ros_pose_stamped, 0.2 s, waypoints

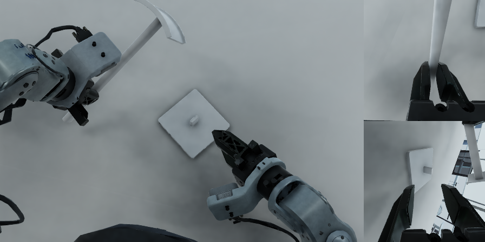R 277 -18 55, 46 71 -54, 30 45 84, 39. L 294 206 62, 23 -15 -96, -57 -82 -1, 10. Camera 116 4 691, 27 8 -96, 27 -96 0
right_pose: {position: {x: 0.2768, y: -0.0178, z: 0.0552}, orientation: {x: 0.253, y: 0.841, z: 0.460, w: 0.133}}
right_gripper: {position: 0.0393}
left_pose: {position: {x: 0.2943, y: 0.2059, z: 0.0620}, orientation: {x: 0.944, y: -0.299, z: 0.135, w: 0.037}}
left_gripper: {position: 0.0099}

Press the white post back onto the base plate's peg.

right_pose: {position: {x: 0.2768, y: -0.0177, z: 0.0551}, orientation: {x: 0.253, y: 0.841, z: 0.460, w: 0.133}}
right_gripper: {position: 0.0401}
left_pose: {position: {x: 0.3003, y: 0.1863, z: 0.0695}, orientation: {x: 0.932, y: -0.295, z: 0.201, w: 0.063}}
left_gripper: {position: 0.0000}
